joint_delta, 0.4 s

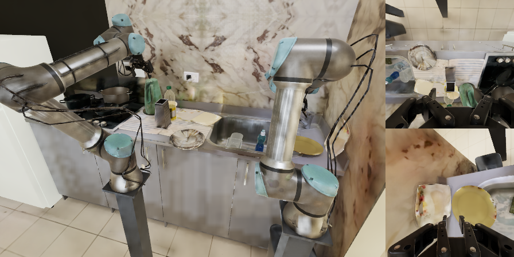R joints 91 -75 103 -116 -132 3, 551 -419 207, -1 -66 -75, 1 75 -66, 32. L joints 73 -125 113 -103 -81 -15, 376 452 412, 44 2 -90, -1 100 2, 87. Camera -630 -124 705, 84 25 -48, 28 -96 0

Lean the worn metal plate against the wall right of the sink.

R627645471552397700508
